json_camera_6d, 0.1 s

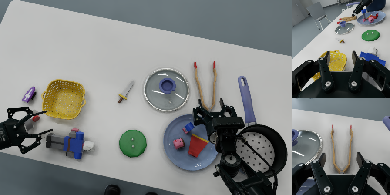R 225 13 980, -3 -68 73, 100 -4 0, 73. L -308 74 858, 84 -29 46, 29 95 6, 56. Camera 992, 0 -28 -96
{"right": {"position": [0.225, 0.013, 0.980], "rotation": [-0.025, -0.730, -0.683, 0.999, -0.036, 0.003], "gripper": 0.073}, "left": {"position": [-0.308, 0.074, 0.858], "rotation": [0.456, -0.088, -0.886, 0.295, 0.954, 0.057], "gripper": 0.056}}

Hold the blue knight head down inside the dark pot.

{"right": {"position": [0.225, 0.013, 0.980], "rotation": [-0.024, -0.729, -0.684, 0.999, -0.036, 0.003], "gripper": 0.074}, "left": {"position": [-0.336, 0.117, 0.896], "rotation": [0.585, 0.092, -0.806, 0.062, 0.986, 0.157], "gripper": 0.060}}
